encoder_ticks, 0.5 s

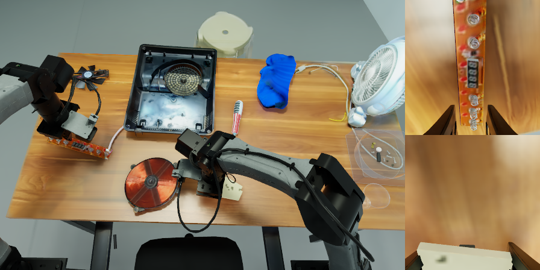R joints 53 123 90 -58 0 -27, 240 -80 15, -1 -1 -100, 99 -16 -1, 63. L joints -13 112 91 -70 0 93, 358 320 89, -2 1 -100, -96 27 2, 26. Camera -1 -29 818, 45 -3 -89, 1 -100 4
2652,3449,3075,1389,2050,1736,63,1903,3325,3087,1252,2043,3108,26

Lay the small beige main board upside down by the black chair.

2652,3450,3078,1386,2049,1736,88,1897,3329,3036,1310,2044,3101,26
